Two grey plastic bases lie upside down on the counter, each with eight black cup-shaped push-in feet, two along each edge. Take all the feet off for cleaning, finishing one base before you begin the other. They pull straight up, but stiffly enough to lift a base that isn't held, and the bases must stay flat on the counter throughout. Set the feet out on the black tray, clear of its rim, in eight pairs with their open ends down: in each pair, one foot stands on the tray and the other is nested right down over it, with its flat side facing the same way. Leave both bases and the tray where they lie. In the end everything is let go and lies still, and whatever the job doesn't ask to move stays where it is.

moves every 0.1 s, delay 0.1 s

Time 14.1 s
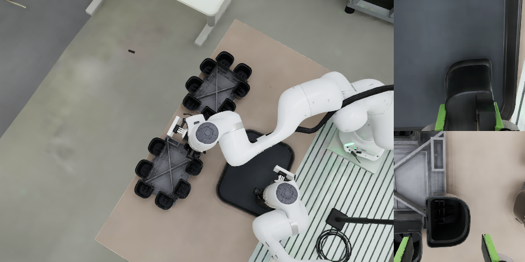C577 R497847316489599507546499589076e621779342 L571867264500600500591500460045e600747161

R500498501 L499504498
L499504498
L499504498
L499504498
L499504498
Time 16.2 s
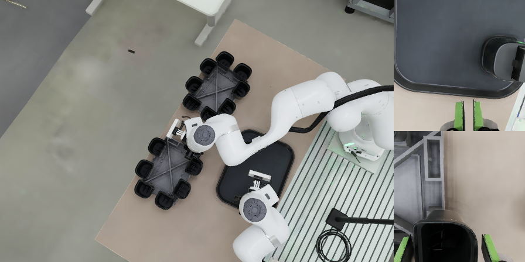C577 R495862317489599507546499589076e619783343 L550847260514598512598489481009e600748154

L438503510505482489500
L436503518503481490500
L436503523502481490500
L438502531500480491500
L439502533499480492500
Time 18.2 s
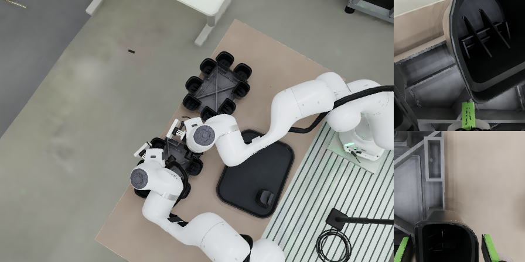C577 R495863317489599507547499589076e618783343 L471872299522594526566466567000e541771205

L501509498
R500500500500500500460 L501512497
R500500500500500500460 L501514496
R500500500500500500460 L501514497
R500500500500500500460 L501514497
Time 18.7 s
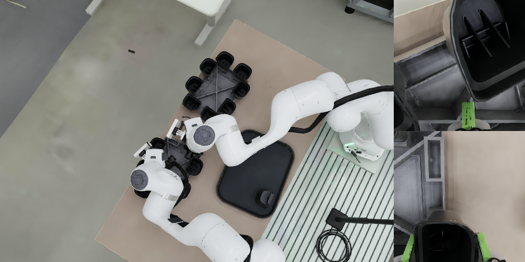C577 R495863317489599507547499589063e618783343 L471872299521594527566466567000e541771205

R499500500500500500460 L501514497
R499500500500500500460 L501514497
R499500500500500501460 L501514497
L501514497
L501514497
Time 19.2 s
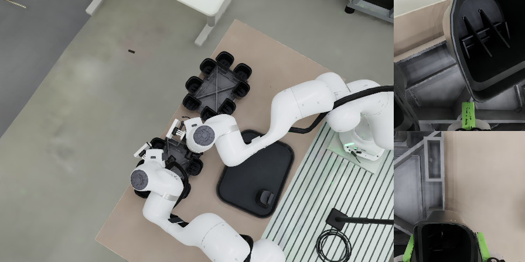C577 R495862317489599507546499589062e618783343 L471872299521594527566466567000e541771205

L501514497
L501514497
L501514497
R500498500 L501514497
R499496500 L501514497
R499494500 L501514497
R499492500 L501514497
R499490500 L501514497
R500487500 L501514497
R500485500 L501514497
R501485500 L501514497
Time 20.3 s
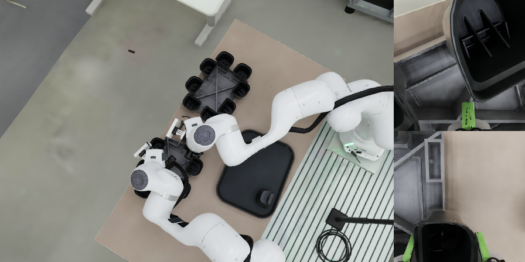C577 R495861317488599507547499589062e619782343 L471872299521594527566466567000e541771205

R501480499 L501514497
R502478499 L501514497
R503474499 L500506498
R502469500 L500498500
R507465500499501502490 L500486500
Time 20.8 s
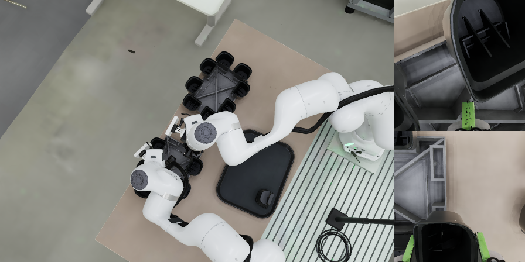C577 R494850317487599507547500588062e621779342 L471872299521594527566466567000e541771205

R512466499499503505490 L500475499
R519470499498504509490 L508461498499494497540
R522472498497505511490 L517457498498489494540
R525475499496505514490 L527453500498484490540
R527477499496506516490 L532451501497480487540
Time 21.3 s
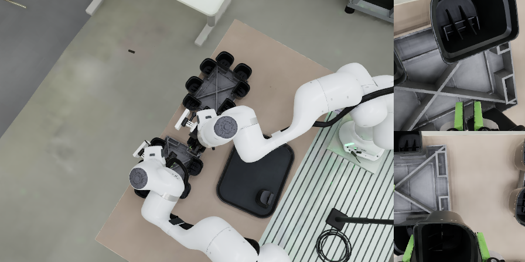C577 R500833316473596505552510585062e634765343 L475856300524593528556463574018e545766202

R530481499495506517490 L537450500498476484540
R531484499494506517490 L540450501499474483540
R530487500493505518490 L544453501500473482540
R529489500493504518490 L545455502501473481536
R529493501492504517490 L544460502502474480526
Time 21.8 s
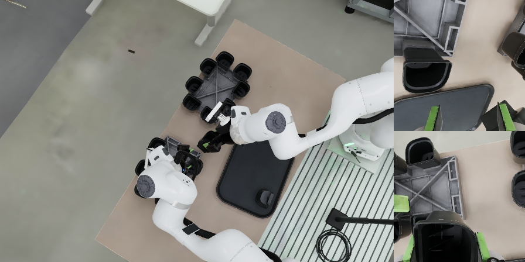C577 R512822316444583500553536577062e661749340 L495830302536584540504456589067e556756192

R527495501492503516490 L542464503503475481517
R524497503493502514490 L539473505503477482507
R522499503493501512490 L538477506504479484500
R518500503493500509490 L532488508503483487500
R515500502494499508490 L528495510503486489500
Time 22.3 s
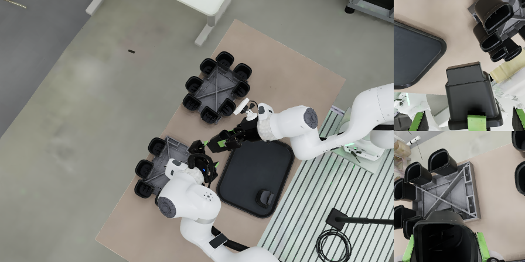C577 R524819316423563491542561567062e677745335 L517814306540567562450459576088e570748181

R509501501497499504490 L520508515502493494500
R504501501 L514517518
L509518518
L508514517
L505508510500500501460
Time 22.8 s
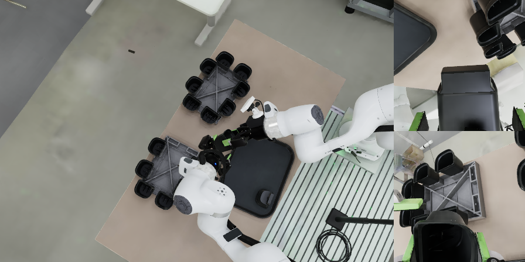C577 R526819316421560488539564566062e678744336 L524820314540564566443461572088e572748181

L503504506500500501460
L501501502500500500460
L500500500500500500460
L499500500500500500460
L499499500500500500460
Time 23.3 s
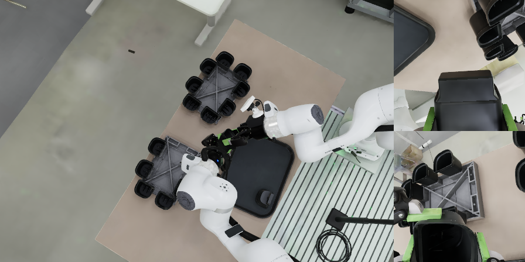C577 R526819317421560489539564566062e679744336 L526822316540564566443461572065e572748182

L499499500500500500460
hold
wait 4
R501500498500500500514
R501500498500500500513
R503498499500500500513
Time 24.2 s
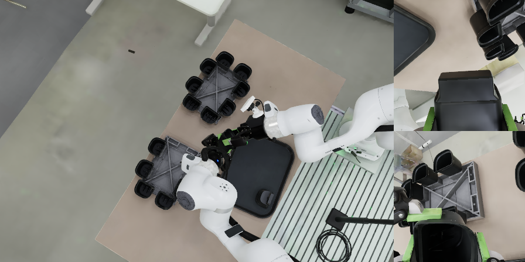C577 R527819317421561489539564566065e679744336 L526822316540564566443461572065e572748182

R505496503500501500506
R512491506 L502501499503504504490
R518487504 L501500499505508508490
R521484504499499499500 L501500499510516516490
R520485505499498498500 L501499500514522522490
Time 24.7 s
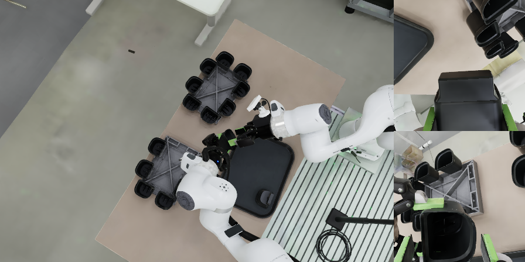C577 R532815317421560489539564566075e686744336 L526822316539564566454452575065e571748182

R514489505499498498500 L501500499518529529490
R510493504499498498500 L500500499520532533490
R504498502 L500500499513520521490
R502498503499499498500 L500500499513520521490
R500498502 L501500500510517517490
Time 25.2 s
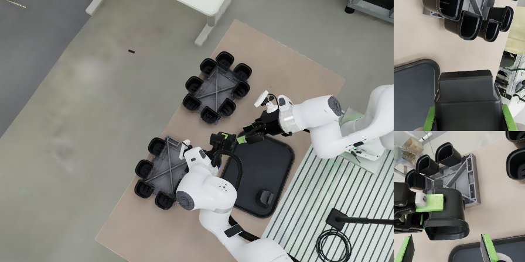C577 R539811318424563485539564566075e695744340 L526822316539564566518425563065e571749182

R501496502499499499500 L501500500513521521490
R500498502 L500500500510517517490
R500500503499499499492 L500500500513521521490
R499500502500499499492 L500500499510516517490
R499499502499498498494 L501500500513520521490
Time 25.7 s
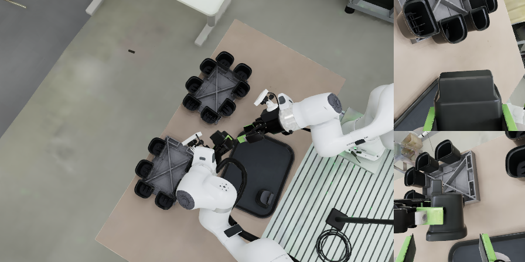C577 R539810318425564483540564566069e696744342 L526822316539565565563429532065e571749183

R499499502 L500500499511516517490
R498499502 L501500499513521521490
R498500501 L500500499510517517490
R498501501499499499500 L501499500513521521490
R498501502 L500499500511516517490
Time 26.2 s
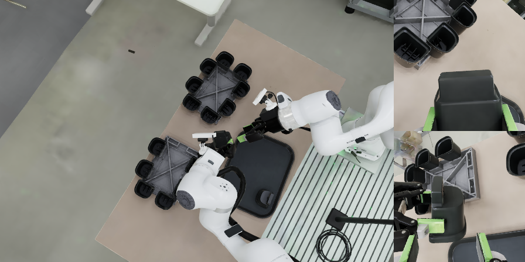C577 R539810318426565481540564566066e696744343 L526822316539565566589454492065e571748182

R497501501499498498500 L500500499513520521490
R498500499 L500501499510517517490
R497502499499498498500 L501500499513521521490
R498501501 L501500499511517517490
R495505499 L501500500513519520490
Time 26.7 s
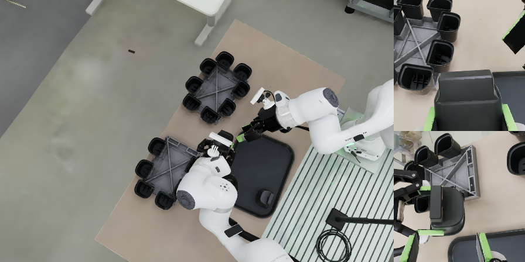C577 R538810318428567479540563566066e694744344 L526822316539564566589493455065e571748182

R492507498 L501500500517527528490
R486513496 L501500499515524525490
R481516496 L500500498511518518490
R479518495 L500500499507511511490
R479517494 L501500499503505505490
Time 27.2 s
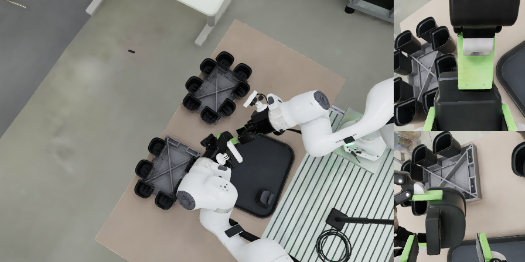C577 R533816317429567479540563566066e687744343 L526822316539564566560537429065e572748182

R484512496
R488509497
R494504499500500500460
R497502500500500500460
R499501501500500500460
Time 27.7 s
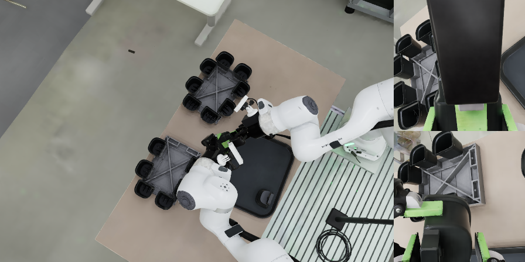C577 R526821315429567479540563566058e677744341 L526822316539564566557539428065e572748182

R499501501500500500460
R499500500500500500460
R499500500500500500460
R499500500500500500460
hold
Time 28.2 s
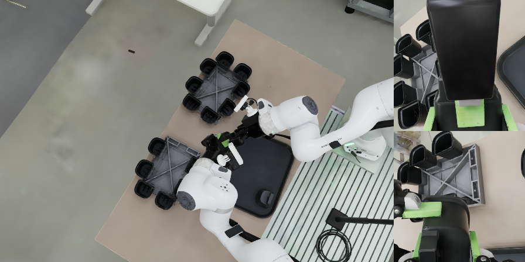C577 R526821315429567479540563566047e677744341 L526822316539564566557540428065e572748182

L501499500500500500518
L500499500500500500518
R500501501 L499498499500500500518
R501502502 L497497497500500500511
R504505506 L492493491
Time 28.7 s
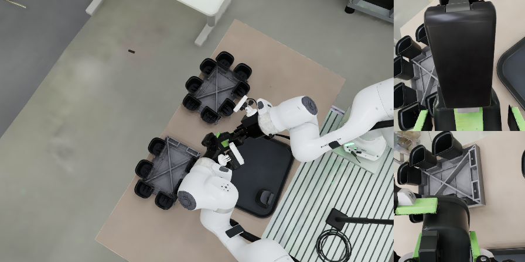C577 R526822315429567479540563566047e677744341 L526822316539564566557540428082e572748182

R507508509 L491488487
R510510505501494500490 L483491486497498496500
R511508499503488500490 L479497488493496493500
R512506491505482499490 L470505493489494489460
R512506489507478498490 L467507496486492487460
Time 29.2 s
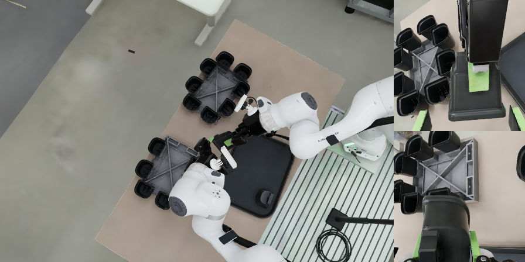C577 R529826316431568474532560573047e677744343 L520818310541565564563531429081e570749181

R514507483509474497490 L464510496484490486460
R514506480510472498490 L463512495482488485460
R515506476511471497490 L463514495480485484460
R515506474513470496490 L461517495478484484460
R514506472515470495490 L462518495477482485463
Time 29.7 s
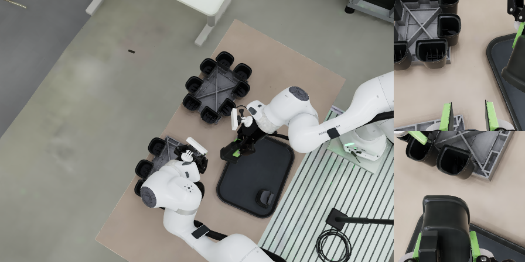C577 R536830306452577459492543590047e677744344 L502825307547571553581489443033e557755191

R514506471515470495490 L463518494476480486473
R515506469516471495490 L466518492477479488483
R515505470516471495490 L468519491477478489493
R515505470517471495490 L471519490477477490500
R515505471517472495490 L473518490477477492500
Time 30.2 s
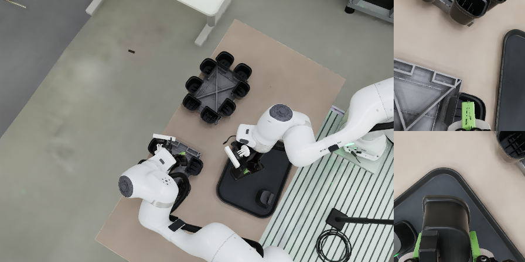C577 R544834290480592465446519582047e671746338 L486835304547579540587453490000e546765201

R514504473518474496490 L478517489478477494500
R514503474517475496490 L481516489478478495500
R512503478516478496490 L484514488481480495500
R510503481514480497490 L485512489483481497500
R507502486511484498490 L489510490487484498500
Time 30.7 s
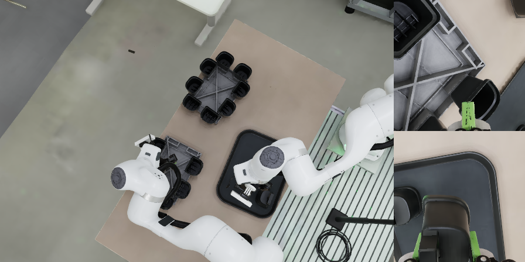C577 R551837277497599490415503552047e663749329 L477843299543586527575449542000e541772206

R507501488509488498490 L493508491489488499500
R504499496505494498490 L496505495494494500500
R502499500 L496503497
R501498503 L497500498
R502499502 L496501497
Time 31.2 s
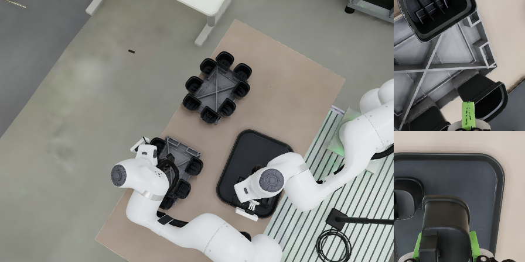C577 R553837272500600501408500539047e660751324 L475845297541588522567454558000e541773208

R503499500 L497501497
R503499501 L498501499
R502499501
hold
hold
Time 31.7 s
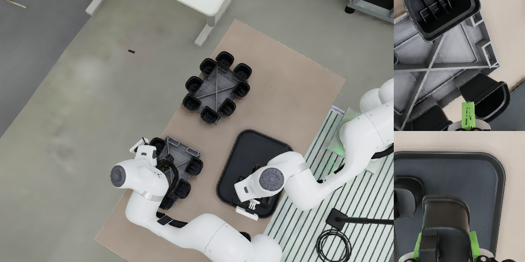C577 R553837273500600501408500539047e660750325 L475846296541589522567455558000e540773207

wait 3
R511500495
R522501490500501501490
R532503486
R534506486
R531512488
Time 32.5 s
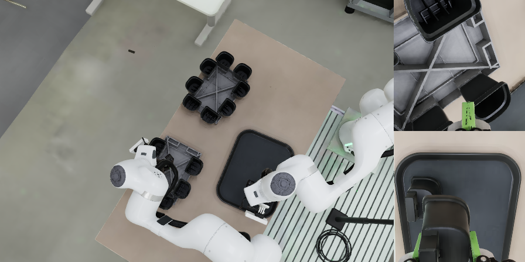C577 R563838268500600500408500540047e665748327 L474846296541589522567455558000e540773207

R526514489
R514520495
R503524499
R497527502
R497525500
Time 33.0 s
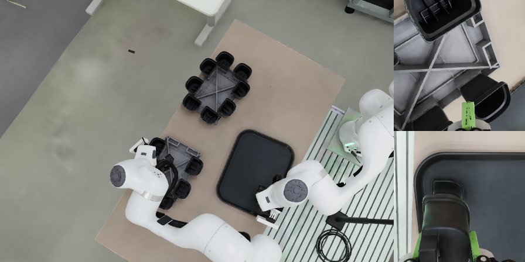C577 R572847265500600501408500540047e669747329 L474846296541589522567455558000e540773207

R499521499
R499518499
R499517499
R499517499
R499515499
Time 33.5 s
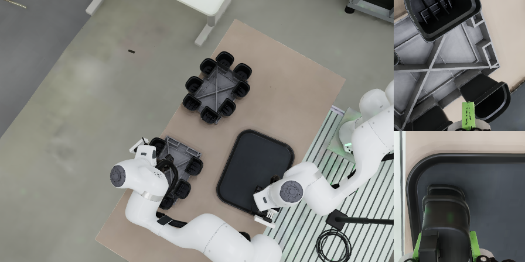C577 R572857265500600501408500540047e666748326 L474846296541589522567455558000e540773207

R499513499
R499511499
R499510499
R499506500
R499502500
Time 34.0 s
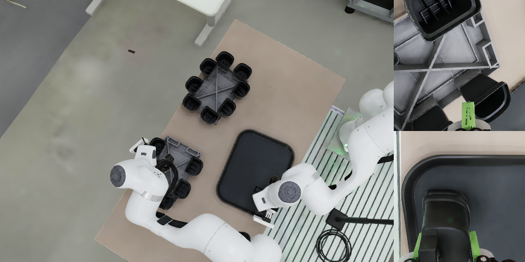C577 R572863265500600501408499540047e664749325 L474846296541589522567455558000e540773207

R499500500
hold
hold
R499500499500500500514 L500506499
R499500499500500500511 L499512499
R500497500500500500511 L499523500
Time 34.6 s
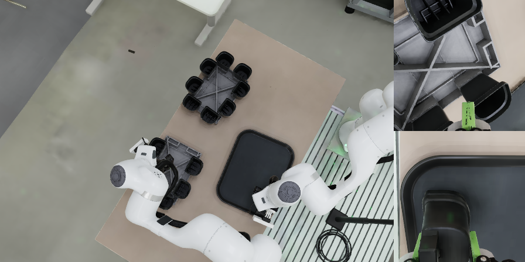C577 R571863265500600500408499540050e664749325 L474847296541589522567455558000e540773208

R500494500 L499529501
R500483500 L500535501
R501474501 L500537501
R501465501 L501533501
R501462502 L501528501
